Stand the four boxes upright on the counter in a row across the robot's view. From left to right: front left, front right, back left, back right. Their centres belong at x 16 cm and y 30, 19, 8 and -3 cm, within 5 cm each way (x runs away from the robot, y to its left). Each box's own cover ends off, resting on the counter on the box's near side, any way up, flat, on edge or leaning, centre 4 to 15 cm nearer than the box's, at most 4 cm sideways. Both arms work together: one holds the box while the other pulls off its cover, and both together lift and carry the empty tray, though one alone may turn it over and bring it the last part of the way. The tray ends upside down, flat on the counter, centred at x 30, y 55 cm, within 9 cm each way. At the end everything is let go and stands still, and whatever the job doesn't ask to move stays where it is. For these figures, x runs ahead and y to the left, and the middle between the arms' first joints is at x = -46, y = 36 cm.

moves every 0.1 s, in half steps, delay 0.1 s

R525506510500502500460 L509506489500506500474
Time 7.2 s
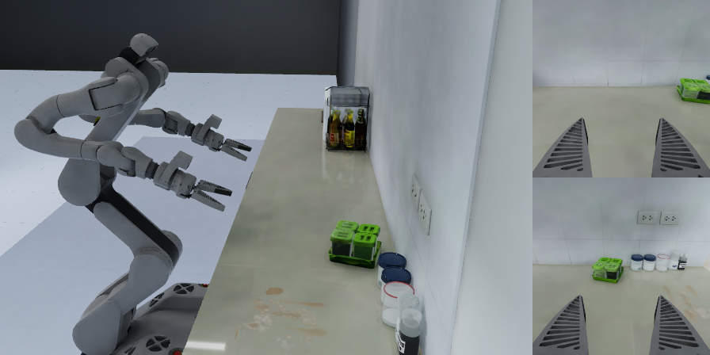C520 R469665642593536490490499401119e311615675 L482666771592538491491500400118e320614772

R552514517500504500460 L520510478500512500474
R566512522500504498470 L525512471500516500490e523540570
R568510521500506498494 L525510469498516498500e526538580
R568512521500506498500 L525512465500518500500
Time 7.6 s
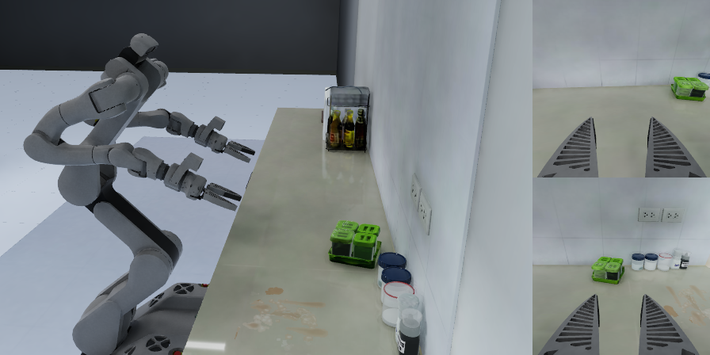C520 R478668645592537487487499401071e317625675 L485668768591538484483500401091e323619778

R568512520 L525512469500516500500
R566514520500504496500 L525510469500516498500
R566514522500506496500 L525510469500516500500e536536543
R566516522500506498500 L525510469498516500500e540536542
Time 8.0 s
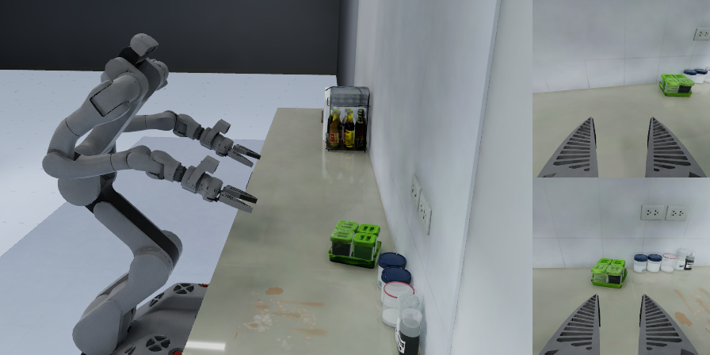C520 R491672650592536484483499401070e328638676 L490671762589538474472500404091e329627787

R566516520500506498500 L525510469500518500500
R566518520 L525512471500516500500
R566518520500506498500 L527510471500516498500
R566518520500506498500 L525510471498516498500
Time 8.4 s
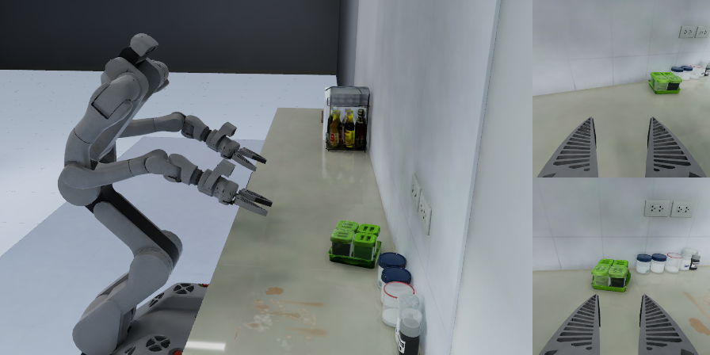C520 R503677654591535481480499402070e341646679 L494673756585538464461500408091e337634795

R566518522500506498500 L525510471498516500500
R564518522 L525510471500516500500
R566516522500504498500 L527510471500516498500
R566516522500506498500 L525510471500516500500
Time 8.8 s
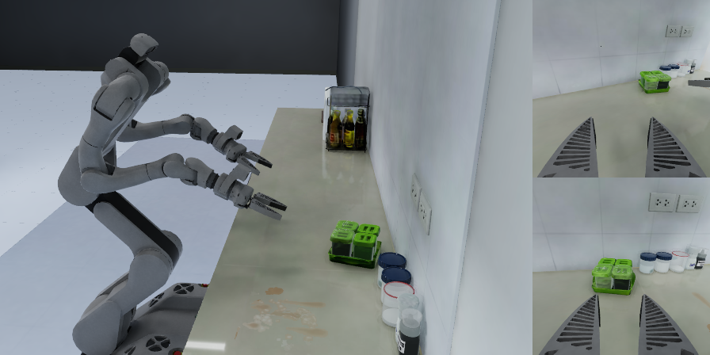C520 R515683658591536477476498403070e353652683 L499676750580538454451500413091e346639800

R567516524502506498500e564520502 L525508471500516500500
R565518524502504498500e564520496 L525508471500516498500
R566518522500504496500 L526510473500516498500
R565522524 L525508469498516500500
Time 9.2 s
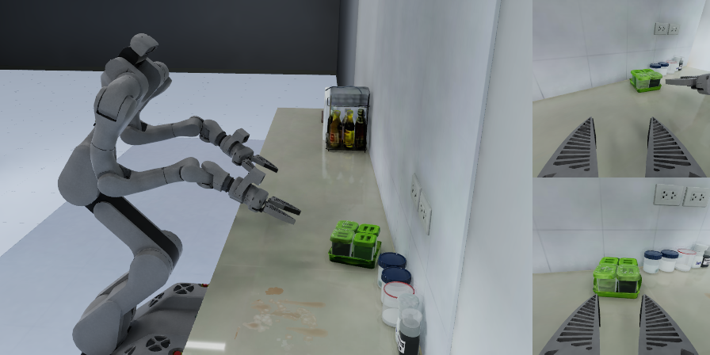C520 R527688662590535473472499404070e366655684 L504679745575538446441500419091e356643805

R563522526502504498500 L527508469498516500500
R540508516 L516504482500510500500
R536506515502504498500e538510482 L515502485500508498500
R538514514e542512478 L514504479500510498500
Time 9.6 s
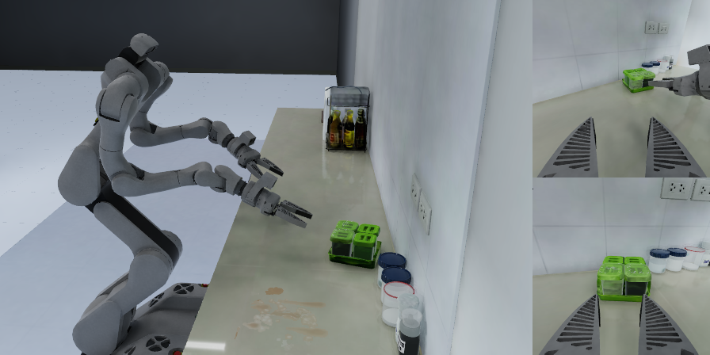C520 R537693666589535471469500405070e376656687 L508681741570538439434500424091e364646808

R541512510498502496500 L514504481500510500500
R527502507 L509500489500506500500
R521502510 L507500491498506500500
R521504510e525504488 L507502487498506500500
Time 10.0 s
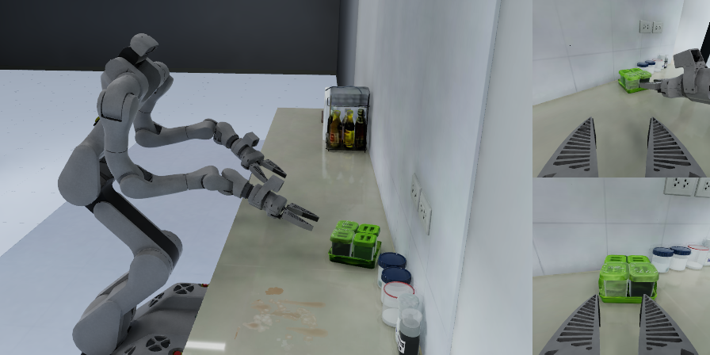C520 R543696667589534469467499405070e382657684 L510682738567538436431500428091e370647810

R521504510e525506484 L509500487
R518500504500502498500 L505500489500504500500
R515500505 L503500494500504500500
R513500509 L503502494
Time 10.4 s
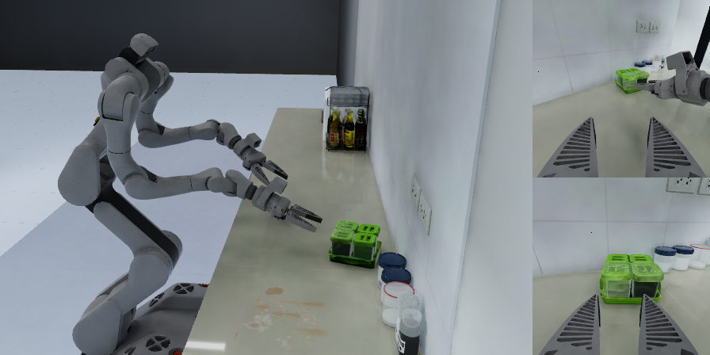C520 R546698668589534468466500406070e386657683 L511682736565538434429500430091e372648811

R513500509e517504486 L503502492498504500500
R513500509e517504484 L503500492
R514498501 L503498492500504498500
R508498503 L501498494
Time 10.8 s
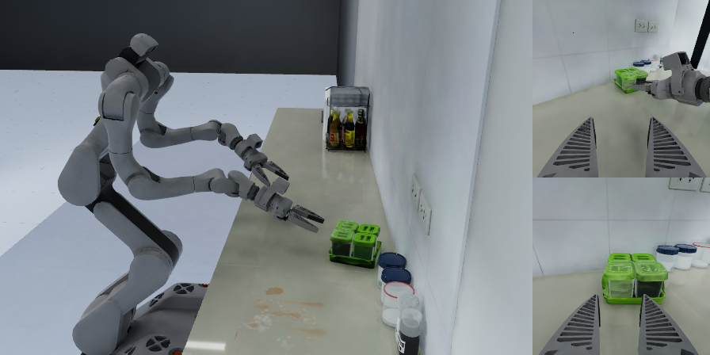C520 R547699669589534468466500406070e388658681 L512683736564538433427500431091e374648811

R504498504
R502496504
R502496504
R502496504
R502496504
R502496504
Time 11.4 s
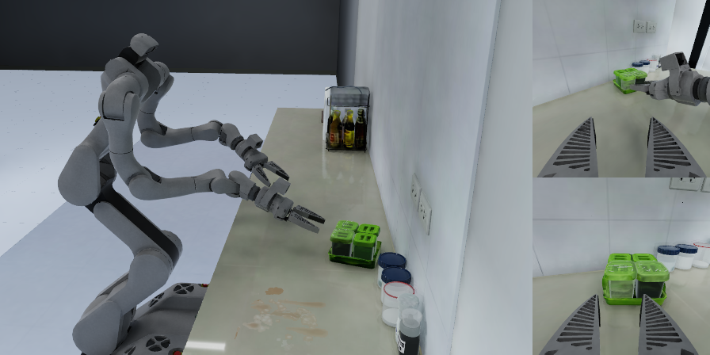C520 R548699669589534468466500406070e389658681 L512683735563538432427501432091e375648811

R502498502
hold
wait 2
R523512492
R547524483
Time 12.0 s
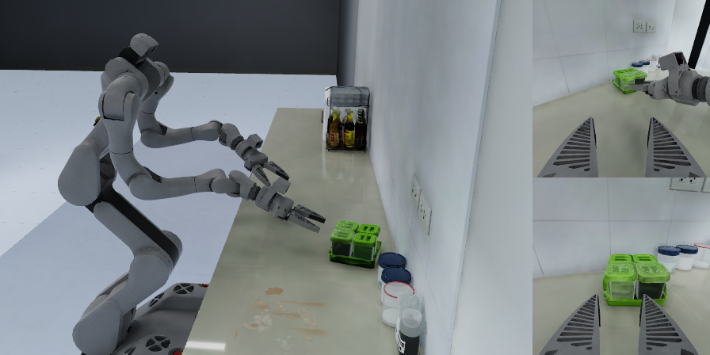C520 R549700670589534469467500406070e390657681 L512683735563538432427501432091e375648811

R554522477
R552518479
R544512482
R537508484
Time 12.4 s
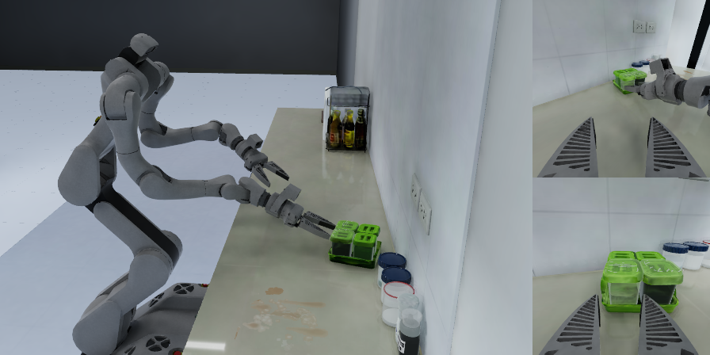C520 R558705667589534469467500406070e399656680 L512683735563538432427501432091e375648811

R531506485
R525506484e530496483
R520506482e524498482
R518504480
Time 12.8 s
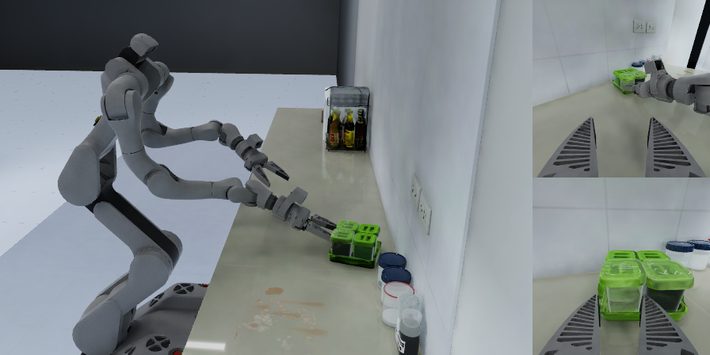C520 R564707664589534469466501406070e406655679 L512683735563538432427500432091e375648811

R511500489
R503498494
R502500496500502500460
R500502496500502500460
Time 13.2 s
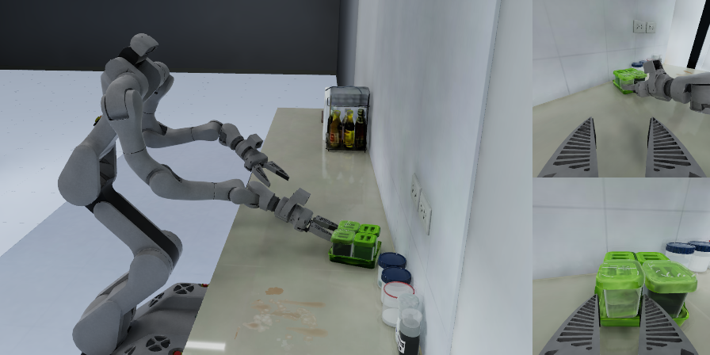C520 R566707663589533468466500406065e408655678 L512683735563538432427500432091e375648811

R500502496500500500460
R500502496500500502460
R500502496500500502460
R496486498
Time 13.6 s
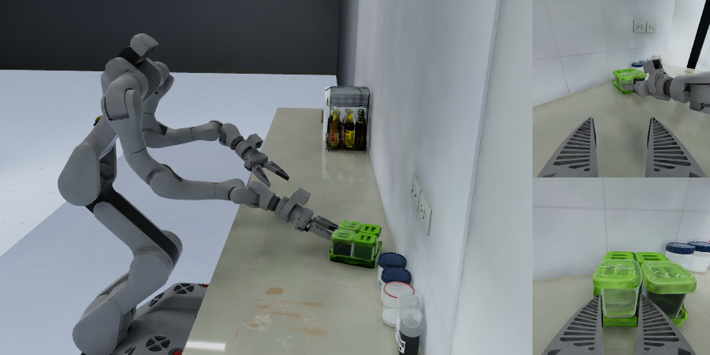C520 R566707663589534468466500406060e408655678 L512683735563538432427500432091e375648811

R494472503
R490454505
R489444509
R491464507
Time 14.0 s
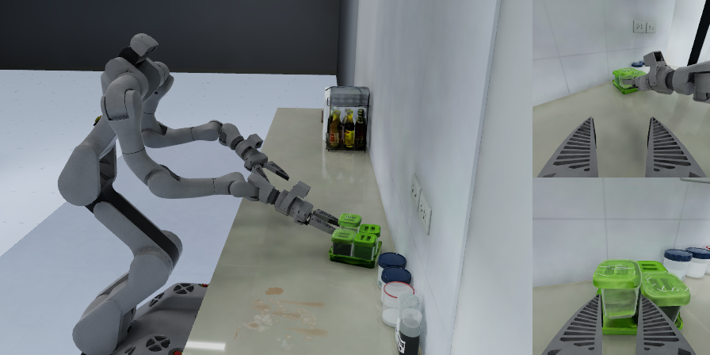C520 R565698663589534468466500406060e406655678 L512683735563538432427500432091e375648811

R495492507
R497506506
R496506504
R496504504
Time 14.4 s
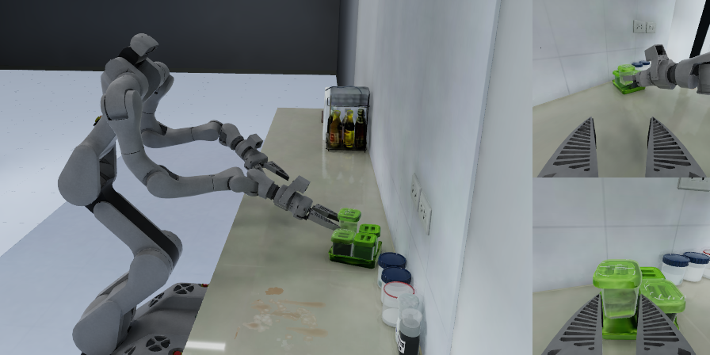C520 R565695663589534468466500406060e405656678 L512683735563538432427500432091e375648811

R497502506
R498502504
hold
hold
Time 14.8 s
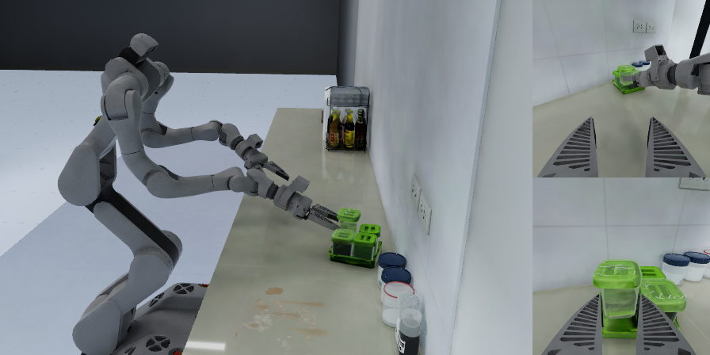C520 R565696664589534468466500406060e402657676 L512683735563538432427500432091e376648811

R475496516500486500490 L508502481500504500500
R453490531500472500490 L517506464500508500500
R436496528498468500490 L522506462500510500500
R434502528498466500490 L524506461502510500500
R435506530498466502490 L526506461502510500500
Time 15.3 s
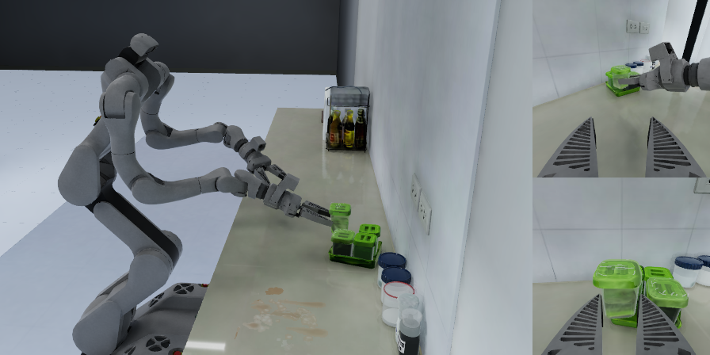C520 R556693670593533486485501401060e392660669 L514684727558537428422499437091e382649811

R434506524498466502490 L527506463502510500500
R438508520498464500490 L527506465502510500500
R438514520498464500490 L527506467502510498500
R442520520498464500490 L525506469502508498500
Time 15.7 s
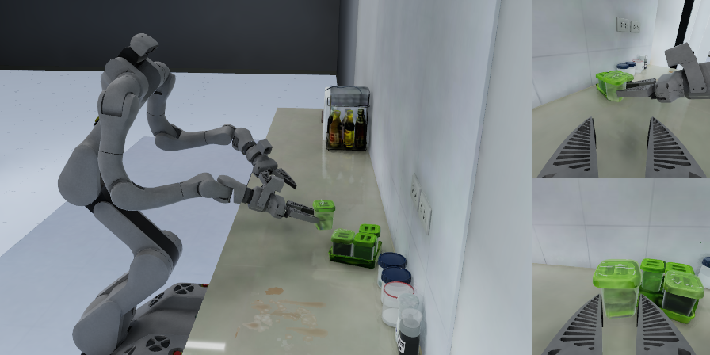C520 R543695678593534511512501401060e380661654 L518685718552537423417499444091e393651810

R444524520500464498490 L523504470502508498500
R451530513500470498490 L525504465502508498500
R457534508498476500490 L527506465502508498500
R476520500498486500490 L520502480502506500500
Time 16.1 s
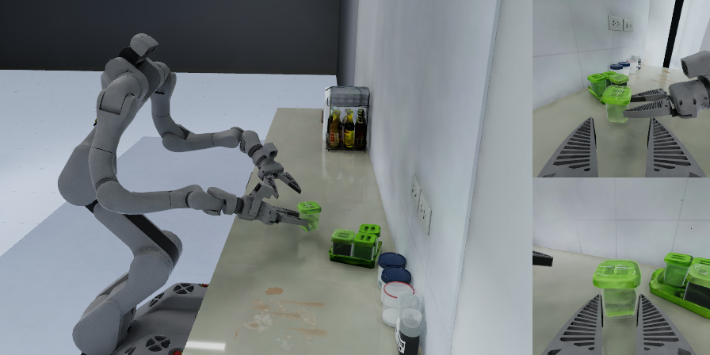C520 R531700684588534534536501407060e373659642 L522686710547537420414499449091e402651809

R489514493 L518500482502506500500
R495512492e493502509 L518506476502506500500
R494514497 L518506478502506498500
R498506496 L513500489
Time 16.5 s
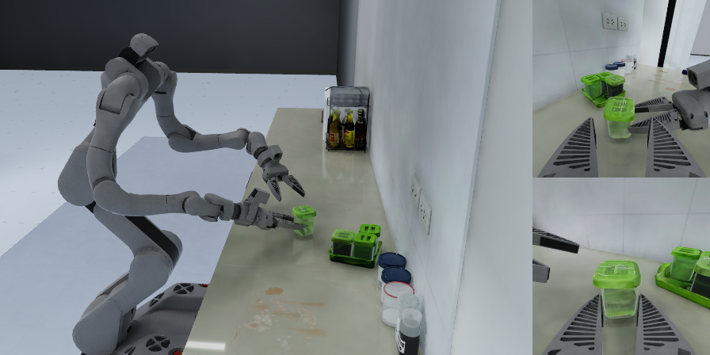C520 R528705685586534537540500408060e372658640 L525687704542537417411499454091e409651807

R502504496 L511502491
R502504496 L509504489502502500500
R502502498 L509504489
R502502500 L511502493502502498500
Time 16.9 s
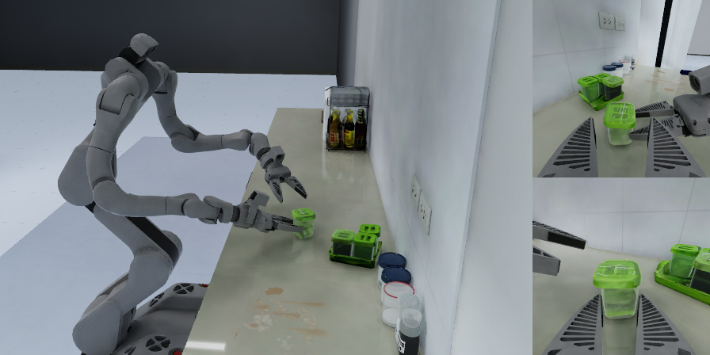C520 R528706684586534537539500408060e371658641 L526687701541537416410499456091e412651805

R500502500 L509504493
R500502502 L507504493502502500500
R500502502 L507504491
R500504502 L507504493502502500500
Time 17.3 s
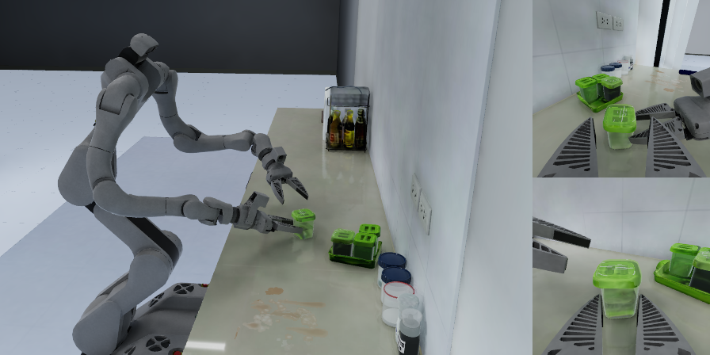C520 R528707684587534537539500408060e371658641 L527687699539537416410499457091e415651805

L506504497
L504502502
L502502502
L502504502
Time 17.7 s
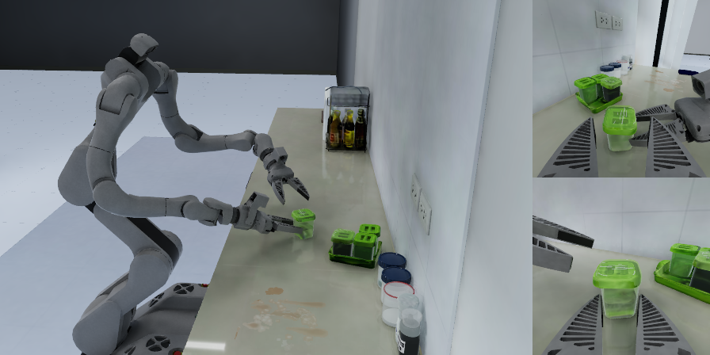C520 R528707684587533537539500408060e371658641 L528687698539537416409499458091e416651804

L502504502
L502502502
hold
hold
hold
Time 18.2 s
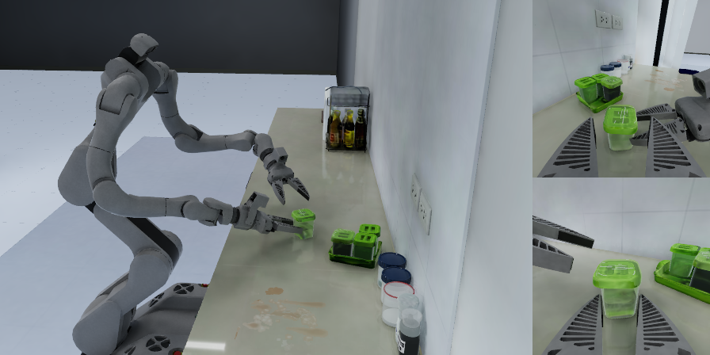C520 R528707684587533537539500408060e371658641 L528688699539538416409500458091e417651804

L509512485
L519524468
L524524461
L526520461
L521516468
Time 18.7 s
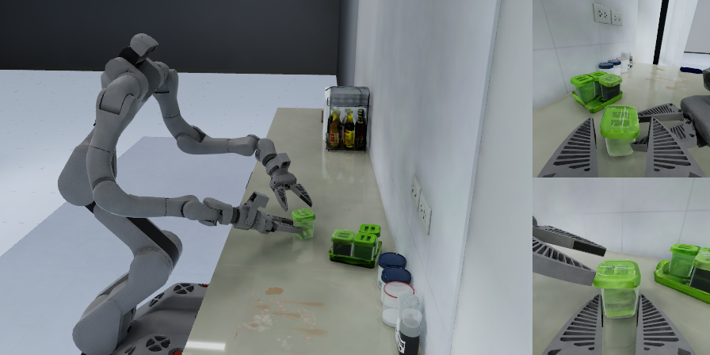C520 R528707684587533537539500408060e371658641 L531693692538538416409499458091e420651800

L518510474
L512506483
L511504487
L507502493
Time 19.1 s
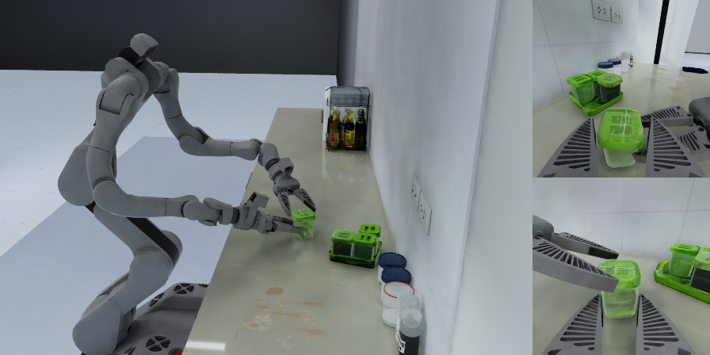C520 R528707684587533537539500408060e371658641 L533695687538538416409499458091e424651796

L504500498
L502500500500500498495
L502500502500500500495
L500502502500500500493
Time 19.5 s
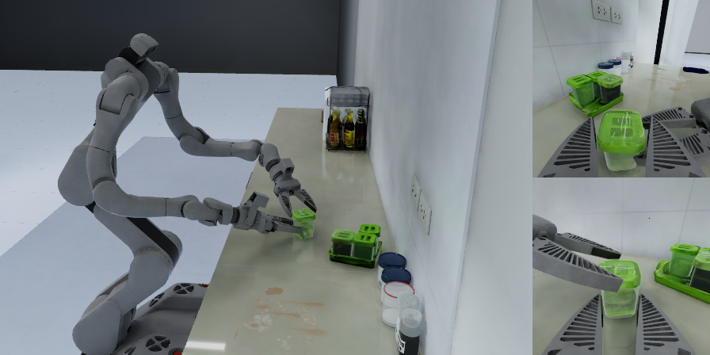C520 R528707684587533537539500408060e371658641 L534695687538537416409500458089e424651795

L500502500500500500493
L500500500500500500493
L500500500500500500493
L500500500500500500493
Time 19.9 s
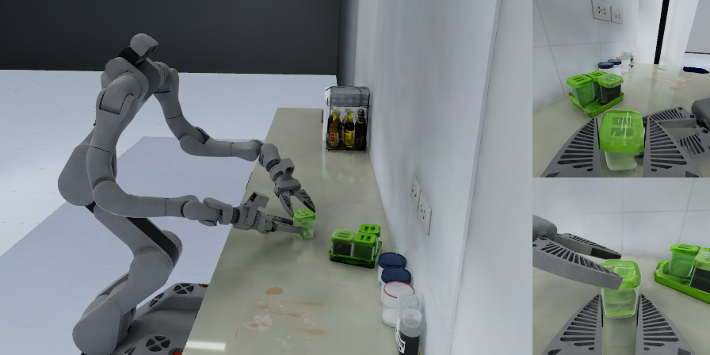C520 R528707684587533537539500408060e371658641 L534695687539538416409500458078e424651795

L500500500500500500493
L500500500500500500493
L498500500500502500493
L498500500500502500493
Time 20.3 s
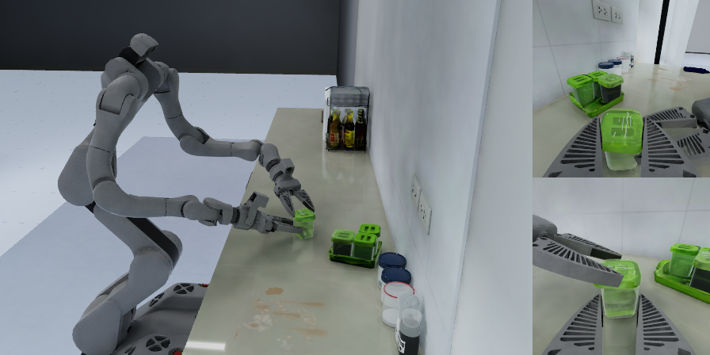C520 R528707684587533537539500408060e371658641 L534695687539538416409500458071e424651795

L500500500500500500495
L500500500500500500507
L500490500
L500482500
